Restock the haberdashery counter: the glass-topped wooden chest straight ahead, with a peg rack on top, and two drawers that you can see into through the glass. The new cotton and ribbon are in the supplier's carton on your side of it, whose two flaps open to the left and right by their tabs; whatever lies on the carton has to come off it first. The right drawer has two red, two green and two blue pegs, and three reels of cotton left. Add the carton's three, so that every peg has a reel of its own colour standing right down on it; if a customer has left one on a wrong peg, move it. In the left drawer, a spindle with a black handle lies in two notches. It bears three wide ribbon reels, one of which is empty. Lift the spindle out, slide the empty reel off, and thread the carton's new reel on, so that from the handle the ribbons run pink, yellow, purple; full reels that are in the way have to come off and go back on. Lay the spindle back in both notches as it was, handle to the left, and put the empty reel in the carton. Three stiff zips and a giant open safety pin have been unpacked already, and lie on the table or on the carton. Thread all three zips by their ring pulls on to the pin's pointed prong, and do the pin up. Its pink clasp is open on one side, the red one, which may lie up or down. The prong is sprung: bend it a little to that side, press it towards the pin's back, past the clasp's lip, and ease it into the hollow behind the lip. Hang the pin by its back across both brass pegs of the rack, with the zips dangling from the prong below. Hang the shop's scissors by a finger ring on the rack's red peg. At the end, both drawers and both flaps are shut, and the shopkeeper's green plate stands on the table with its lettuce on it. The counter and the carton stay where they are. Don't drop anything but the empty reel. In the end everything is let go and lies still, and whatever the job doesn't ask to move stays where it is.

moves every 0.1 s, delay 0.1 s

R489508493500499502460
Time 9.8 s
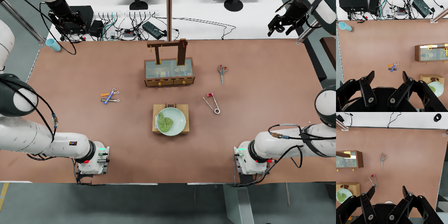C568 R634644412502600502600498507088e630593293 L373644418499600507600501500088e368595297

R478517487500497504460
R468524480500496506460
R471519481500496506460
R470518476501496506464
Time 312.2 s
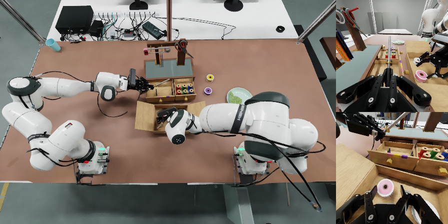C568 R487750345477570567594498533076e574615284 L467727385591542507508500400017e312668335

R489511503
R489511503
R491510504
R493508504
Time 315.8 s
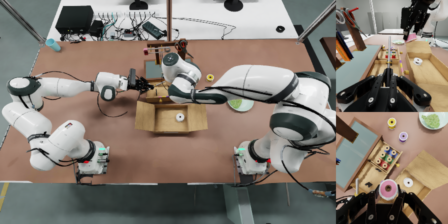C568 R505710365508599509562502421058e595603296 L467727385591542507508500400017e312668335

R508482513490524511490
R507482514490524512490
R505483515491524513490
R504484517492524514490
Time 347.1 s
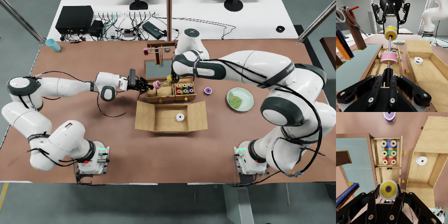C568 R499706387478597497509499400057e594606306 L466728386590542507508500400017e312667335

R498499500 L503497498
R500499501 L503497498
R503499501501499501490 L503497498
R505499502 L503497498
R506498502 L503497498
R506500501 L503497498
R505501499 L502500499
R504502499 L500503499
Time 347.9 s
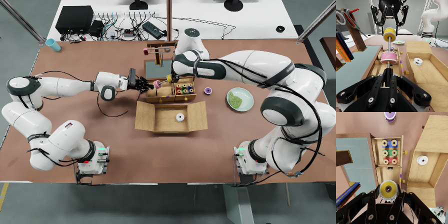C568 R499706388477597498508500400057e594606306 L467727385591542507508500400017e312667335

R503503499 L499504500
R503503499 L499504500
R502503499 L499504500
R502503499 L499504500
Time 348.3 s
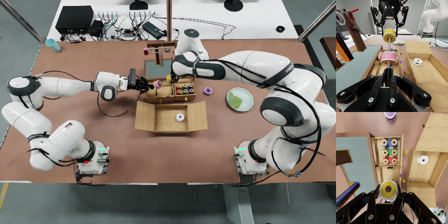C568 R498706388477597498508500400057e594606306 L467727385591542507508500400017e312667336

R502502500 L499503500
R502501500 L499502500
R502501500
R502500500
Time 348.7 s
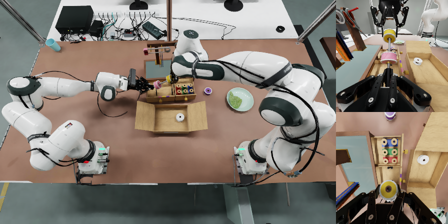C568 R498707388477597498508500400057e593606306 L467727385591542507508500400017e312667336

R502500500
R503499500
R503499500
R503499500
R503499500
R503499500
R503499500
R503499500
R503499500
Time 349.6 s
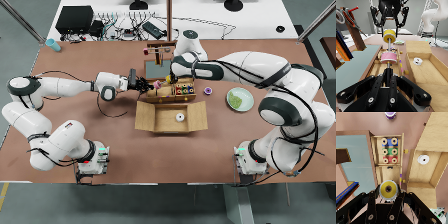C568 R497708388477597498509500400057e593607307 L467728385591542507508500400017e312668336

R503499500
R504499500
R504499500
R504499500
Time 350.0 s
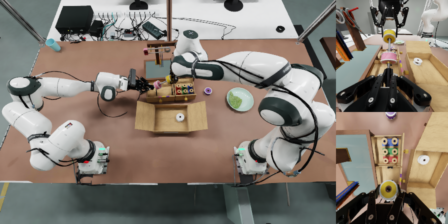C568 R497708388477597498509500400057e593607307 L467728385591542507508499400017e312668335

R504499499
R503499499
R503499499
R503499498
R502499498
R502499498
R502499498
R502499498
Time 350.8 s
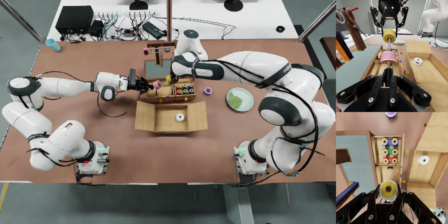C568 R498708388477597498509500400057e593607307 L467728385591542507508500400017e312668335

hold
hold
hold
hold
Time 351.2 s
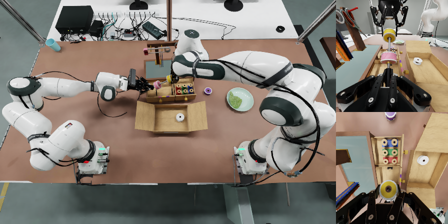C568 R498707388477597498509500400057e594606306 L467728385591542507508500400017e312668335

hold
R495503498
R490506497
R485509496
R481511496
R474516497500501499490
R467519498
R461522499 L500499502
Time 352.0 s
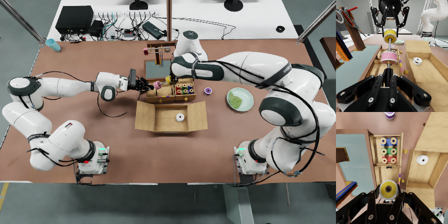C568 R497708386477597497510499401057e593607307 L467728385591542507507500400017e312668335

R458524500 L500499502
R461523501501502499490 L500499502
R465520502 L500499502
R471516503 L500499502
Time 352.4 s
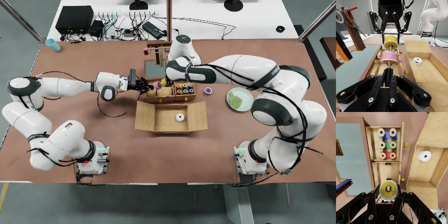C568 R489713385478597497511499401057e588610308 L467728385591542506507500400018e312668335

R476512503 L500499502
R481510503
R483508503
R485508502
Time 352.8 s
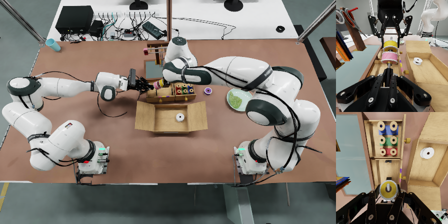C568 R486715385478597497511500401057e585613309 L467728385591542507508500400018e312668335

R486507502
R487507501500503499519
R488507501500503499519
R488507501500502499519
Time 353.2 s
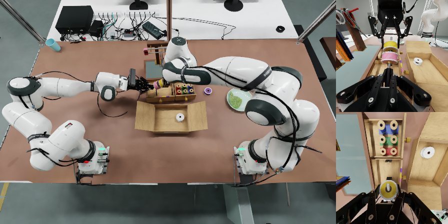C568 R485715385478597497511500401059e585613309 L467727385591541507508500400018e312668335

R488507501500502499515
R494489502
R501470503
R516462505500501496500
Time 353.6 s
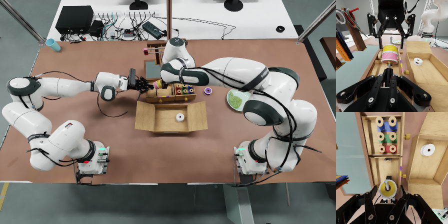C568 R482715385478597497509499400076e584614309 L467727385591541507508500400018e312668335

R529461505501500493500
R543478504501500488500
R550496503502500485500
R550509502502500484500
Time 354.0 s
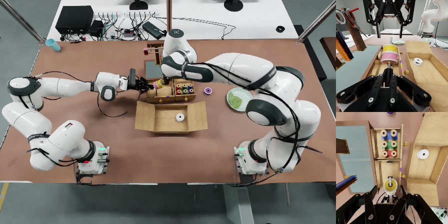C568 R488706387485599498509499400076e585612309 L467727385591541507508500400018e312668335

R551516501502500483500
R552519499502500482500
R551518499502500482500
R551518500502500482500
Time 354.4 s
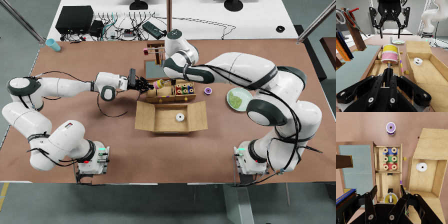C568 R501711388502600499509499400076e586612308 L467727385591541507508500400018e312668335

R552518501502500482500
R551518502502500482500
R551519502502500482500
R552519502502500482500
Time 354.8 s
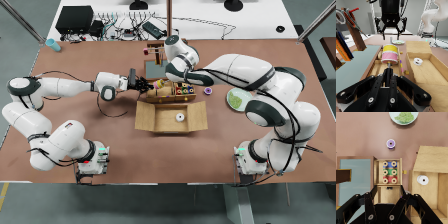C568 R515716389519598501508499400076e585613308 L467727385591541507508500400018e312668335

R550519502502500483500
R550519502501499482500
R551520502501499482500
R549519502501499482500
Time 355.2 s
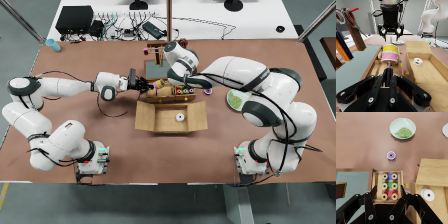C568 R530723390538592502508499400076e582615308 L467727385591541507508500400018e312668335

R549521502502499482500
R550522501502499481500
R548521500502499482500
R547524500501499482500
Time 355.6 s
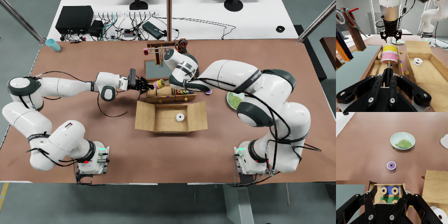C568 R541728391552585504508499400076e580617309 L467727385591541507508500400018e312668335

R547526501501499483500
R545526501501500484500
R541527501501500487500
R535525501501499491500
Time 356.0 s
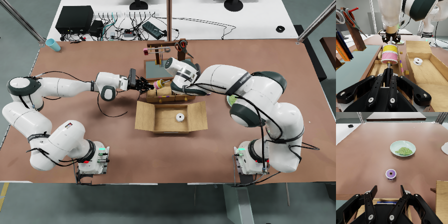C568 R553738392566575504508499400076e575623311 L467727385591542507508500400018e312668335

R529521500501499493500
R524517500501498496500
R521513500501498497500e503498502
R519510500
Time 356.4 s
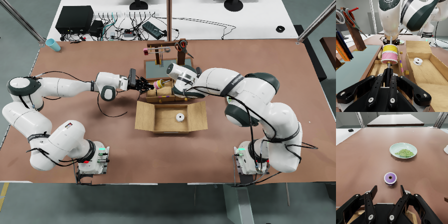C568 R559744393570571505508499400076e573626312 L467727385591542507508500400017e312668335

R517509499
R516509499
R515510499
R513508499
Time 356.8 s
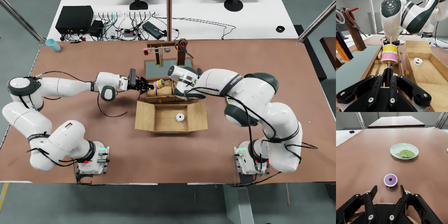C568 R562746393571570506508500400076e573626312 L467727385591542507508500400017e312668335

R513508498
R513508498
R512507498
R511506498
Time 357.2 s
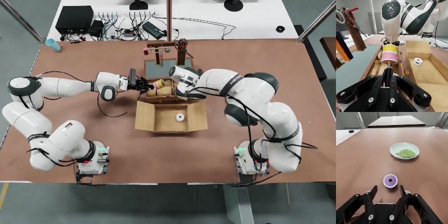C568 R563747393571570506508500400076e573626312 L467728385591542507508500400017e312668335

R510504499
R509503499
R507502498
R505500497
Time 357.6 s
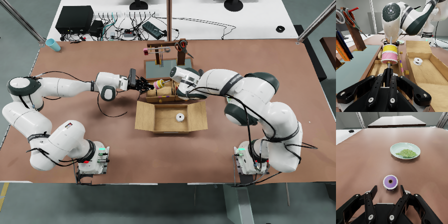C568 R565749394571570506509500400076e573626313 L467728385591542507508500400017e312668335

R502498497
R500496497
R499496498
R499496498
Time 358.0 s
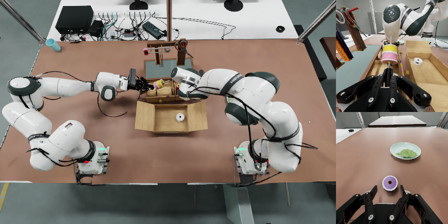C568 R566749393571570506509500400076e574626313 L467728385591542507508500400017e312668335

R500498499
hold
hold
hold
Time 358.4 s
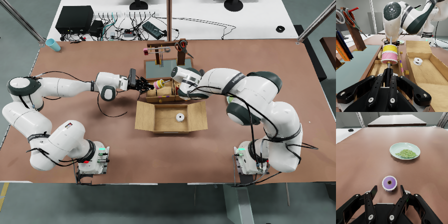C568 R566748393571571506509500400076e575625313 L467728385591542507508500400017e312668335

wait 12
R507508501
R515514502
R518516501
R519515500
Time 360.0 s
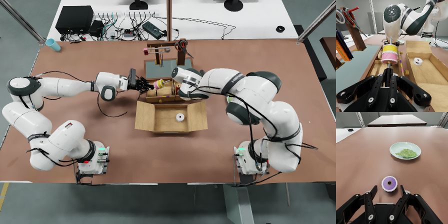C568 R567750393571570506509500400076e574625313 L467728385591542507508500400017e312668335

R515510499
R510505499
R507501499
R505500499
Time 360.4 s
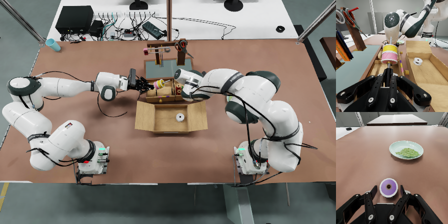C568 R571754393571570506509499400076e574626314 L467728385591542507508500400017e312668335

R504499499
R504499499
R504498500
R504498500
R504498500
R503498499
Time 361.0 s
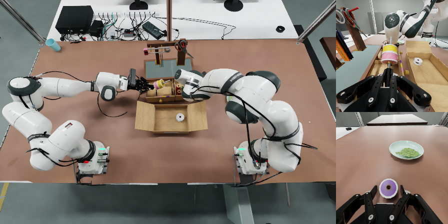C568 R572755393571570506509500400076e574626314 L467728385591542507508500400017e312668335

R502498499500500500460
R500497498500500500460
R499497498500500500460
R499497498500500500460
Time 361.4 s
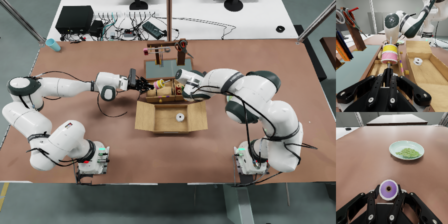C568 R573755393571570506509500400059e575626314 L467728385591542507508500400017e312668335

R499497498500500500460
R499497498500500500460
R500482498500500500460
R501467499
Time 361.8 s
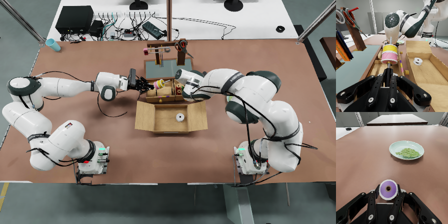C568 R572754393571570506509500400058e575625314 L467728385591542507508500400017e312668335

R494457498499500504490
R488451496498500507490
R474454494497500514490
R465458492496500520490
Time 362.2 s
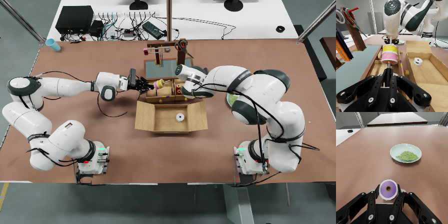C568 R569744394568573507509502400058e579619311 L467728385591542507508500400017e312668335

R456463489495500524490
R451467489495500527490
R448469489495500528490
R448470491495500529490
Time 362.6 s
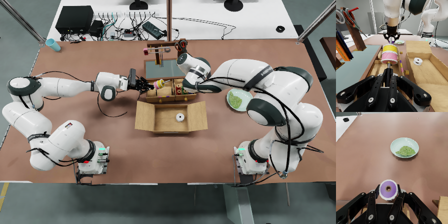C568 R557731392550586506508503400058e588610307 L467728385591542507508500400017e312668335

R448470492495500529490
R449469494496500529490
R448468494496500529490
R448467494496499528490
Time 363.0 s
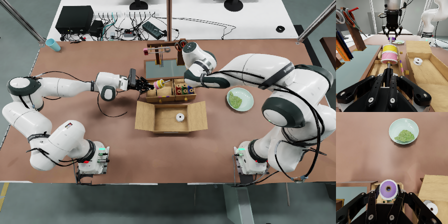C568 R542721390524597504507502400058e596604304 L467728385591542507508500400017e312668335

R448466494496499528490
R447465495497499528490
R446464496497499527490
R445463496498499525490
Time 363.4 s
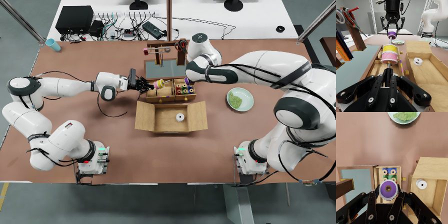C568 R527711388497600501507502400058e602601302 L467728385591542507508500400017e312668335

R450470497498499518490
R457478499499499512490
R463485501499499507490
R469490504499499505490
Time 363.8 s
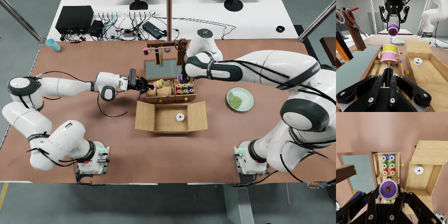C568 R514703385480598501507502400058e604599300 L467728385591542507508500400017e312668335

R472497506498500504490
R474502507498501503490
R475506508498501502490
R475508508
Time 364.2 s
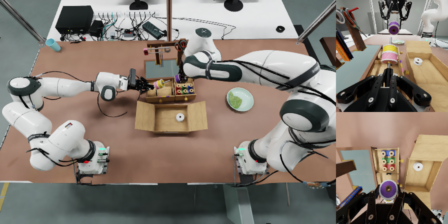C568 R511701384479598501508502400058e604600300 L467728385591542507508500400017e312668335

R475508508
R477506509498501502490
R477506509498501503490
R477505508499501503490
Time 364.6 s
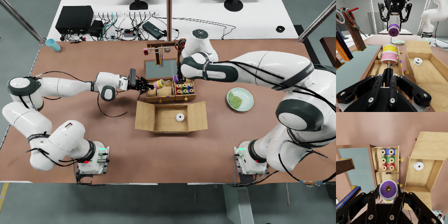C568 R509703384479598500508502400058e602601301 L467728385591542507508500400017e312668335

R479504508
R481503507
R483502507
R483502508
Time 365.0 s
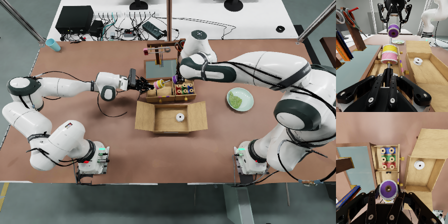C568 R507704385479598501508502400058e601601302 L467728385591542507508500400017e312668335

R484502508
R484502508
R486502508
R489501507
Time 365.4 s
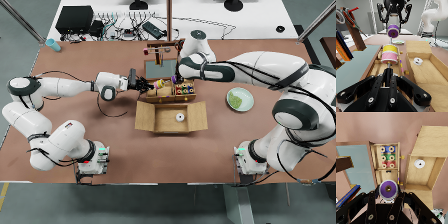C568 R505704385477597500507502400058e600602302 L467728385591542507508500400017e312668335

R494500505
R499498503
R502497500
R504497498
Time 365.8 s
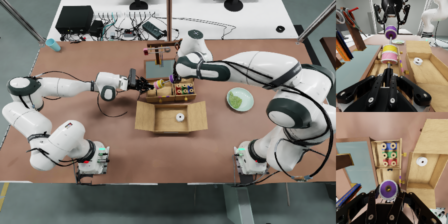C568 R502705387477597500506502400058e597604304 L467728385591542507508500400017e312668335

R503497496
R503498495
R503498496
R503497496
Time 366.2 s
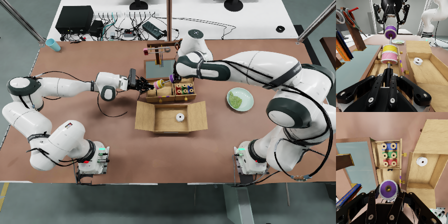C568 R502705387477597500506501400058e597604304 L467728385591542507508500400017e312668335

R503497497
R503497497
R502499498
R502501498
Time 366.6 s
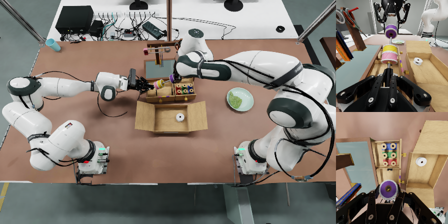C568 R502704387477597500507501400058e598603304 L467728385591542507508500400017e312668335

R502502499
R502502499
hold
hold
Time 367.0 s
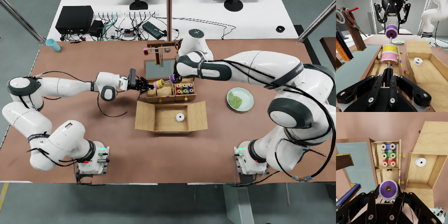C568 R503704386477597499507501400058e598603304 L467728385591542507508500400017e312668335

hold
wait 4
R497502502
R495504502
R494505502
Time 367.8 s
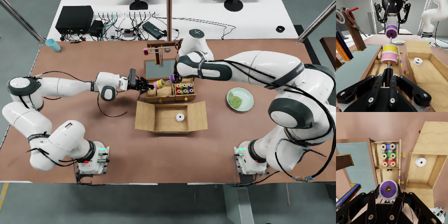C568 R503704386476597499507501400058e598603304 L467728385591542507508500400017e312668335

R492507502
R490508502
R489509502
R489509503
R489509504
R489509504
